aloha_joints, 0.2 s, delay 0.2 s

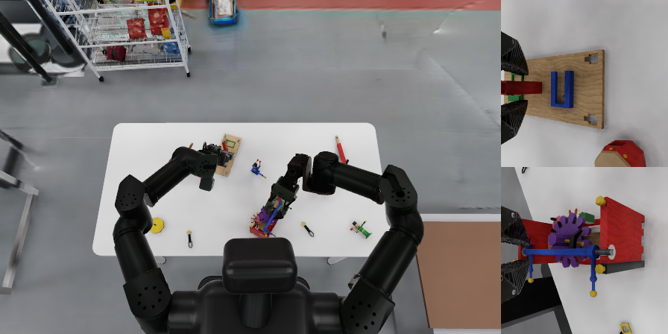R joints -92 -39 114 -94 154 17 -69, 320 -63 138, -48 29 -83, -50 -87 -2, 17. L joints -71 31 -86 -69 -82 -37 -28, 620 132 42, 51 -16 -85, 29 96 0, 30. Camera 29 1 1346, 37 1 -93, 1 -100 -1
[-1.232, 0.544, -1.503, -1.208, -1.439, -0.653, -0.488, 0.32, -1.610, -0.676, 1.992, -1.641, 2.692, 0.305, -1.199, 0.18]

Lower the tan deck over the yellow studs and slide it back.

[-1.229, 0.511, -1.513, -1.150, -1.458, -0.644, -0.457, 0.27, -1.610, -0.676, 1.992, -1.641, 2.692, 0.305, -1.199, 0.19]
